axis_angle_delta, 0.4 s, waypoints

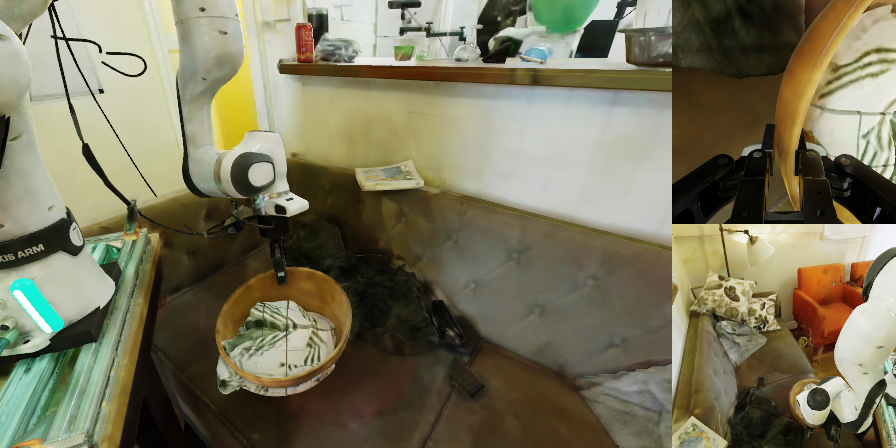R 351 157 184, -2 -21 -98, -15 -97 21, 14. Camera 272 -497 687, 28 83 -49, 94 -34 -3

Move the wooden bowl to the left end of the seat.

position: -6.2 18.1 -0.6; rotation: -0.62 0.42 -0.66 1.1; gripper: 0.0
